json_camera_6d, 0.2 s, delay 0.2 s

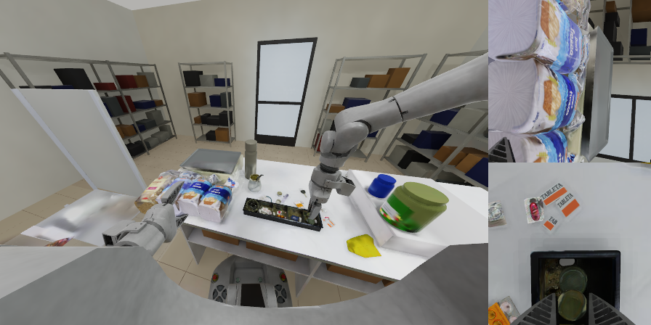R 292 224 598, 0 85 53, -26 51 -82, 24. L -224 135 499, 1 -20 98, -2 -98 -20, 119. Base. Camera 568, -1 -84 -54
{"right": {"position": [0.292, 0.224, 0.598], "rotation": [0.965, 0.139, -0.224, -0.264, 0.512, -0.817], "gripper": 0.024}, "left": {"position": [-0.224, 0.135, 0.499], "rotation": [-1.000, 0.020, 0.019, -0.023, -0.979, -0.203], "gripper": 0.119}, "base": [0.000, 0.000, 0.000]}

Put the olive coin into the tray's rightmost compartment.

{"right": {"position": [0.297, 0.235, 0.598], "rotation": [0.964, 0.142, -0.225, -0.266, 0.519, -0.812], "gripper": 0.021}, "left": {"position": [-0.224, 0.135, 0.499], "rotation": [-1.000, 0.020, 0.019, -0.023, -0.979, -0.203], "gripper": 0.119}, "base": [0.000, 0.000, 0.000]}
